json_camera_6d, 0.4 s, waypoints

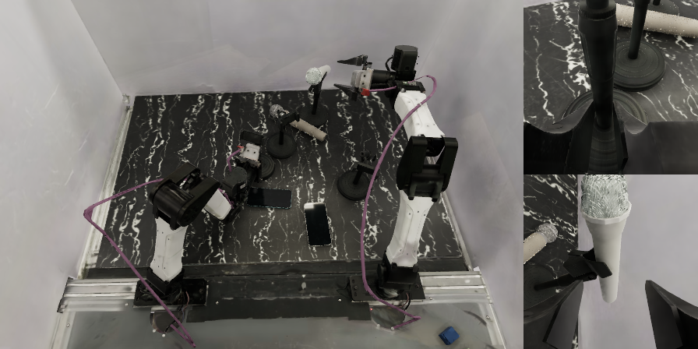R 238 -307 975, -93 -21 31, 6 -90 -43, 66. L -14 -54 1071, 35 -76 55, 94 30 -19, 18. Camera 962, -2 -51 -86
{"right": {"position": [0.238, -0.307, 0.975], "rotation": [-0.372, 0.380, -0.847, 0.058, -0.901, -0.430], "gripper": 0.066}, "left": {"position": [-0.014, -0.054, 1.071], "rotation": [0.015, -0.582, -0.813, 0.936, 0.295, -0.194], "gripper": 0.018}}

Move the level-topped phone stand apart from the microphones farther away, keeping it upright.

{"right": {"position": [0.238, -0.307, 0.975], "rotation": [-0.370, 0.380, -0.847, 0.058, -0.901, -0.430], "gripper": 0.066}, "left": {"position": [-0.016, -0.071, 1.041], "rotation": [0.011, -0.573, -0.819, 0.936, 0.294, -0.194], "gripper": 0.000}}
